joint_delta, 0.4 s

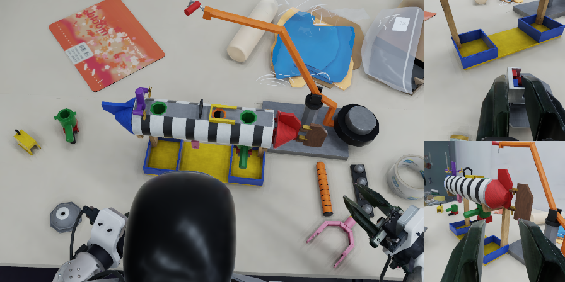R joints 25 -59 -14 3 83 -30 71, 207 -256 190, 68 70 21, 72 -70 1, 27. L joints 33 46 1 -50 -31 10 -6, 202 110 89, 81 -50 -29, -53 -85 0, 13. Camera -101 -28 893, 50 1 -87, 3 -100 0

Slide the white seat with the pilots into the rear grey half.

R500500500500500500500501 L504499491494503494501495
